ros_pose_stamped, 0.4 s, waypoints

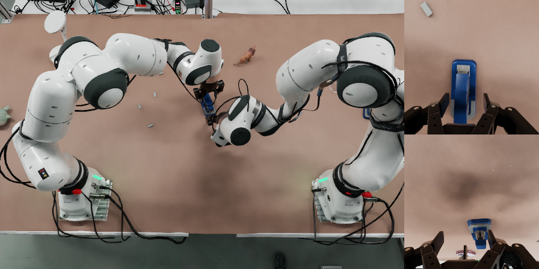R 314 -44 49, 64 16 -75, -24 97 0, 81. L 402 5 46, -2 -1 -100, 35 -94 0, 65. Camera -286 19 1137, 42 1 -91, 1 -100 -1
right_pose: {position: {x: 0.3136, y: -0.0436, z: 0.0494}, orientation: {x: -0.115, y: 0.929, z: 0.041, w: 0.349}}
right_gripper: {position: 0.0805}
left_pose: {position: {x: 0.4023, y: 0.0045, z: 0.0460}, orientation: {x: 0.984, y: 0.178, z: -0.008, w: 0.003}}
left_gripper: {position: 0.0645}

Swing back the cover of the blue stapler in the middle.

right_pose: {position: {x: 0.3103, y: -0.0295, z: 0.0399}, orientation: {x: -0.155, y: 0.921, z: 0.060, w: 0.351}}
right_gripper: {position: 0.0804}
left_pose: {position: {x: 0.3748, y: -0.0053, z: 0.0721}, orientation: {x: 0.979, y: 0.168, z: -0.116, w: 0.019}}
left_gripper: {position: 0.0450}
